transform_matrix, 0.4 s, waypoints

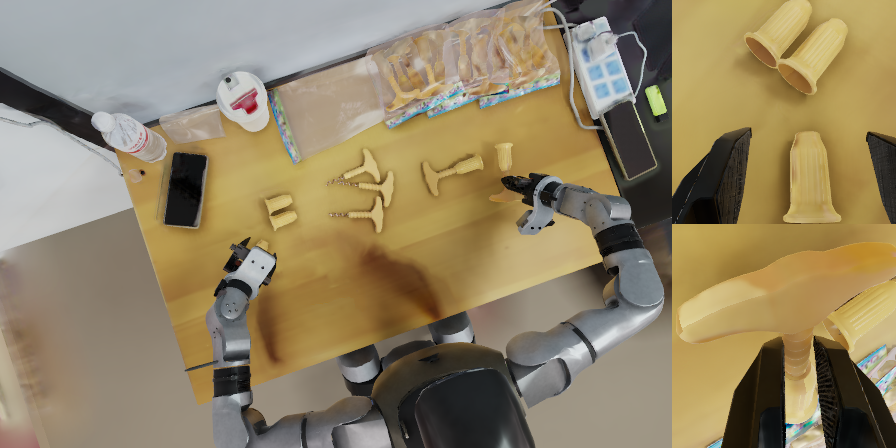R 275 -304 49, 46 27 -84, 29 86 43, 12. L 309 219 71, 53 -43 -73, -77 -60 -21, 54. Camera 271 85 978, 4 -2 -100, -33 -94 1
right matrix: -0.837 0.291 0.464 0.275 0.445 0.855 0.266 -0.304 -0.319 0.429 -0.845 0.049; gripper: 0.012
left matrix: 0.351 -0.769 0.534 0.309 -0.672 -0.604 -0.429 0.219 0.653 -0.209 -0.728 0.071; gripper: 0.054

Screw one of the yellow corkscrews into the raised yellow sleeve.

right matrix: -0.814 0.298 0.498 0.277 0.406 0.906 0.122 -0.327 -0.415 0.302 -0.858 0.037; gripper: 0.000
left matrix: 0.456 -0.762 0.459 0.307 -0.671 -0.633 -0.385 0.231 0.584 -0.132 -0.801 0.071
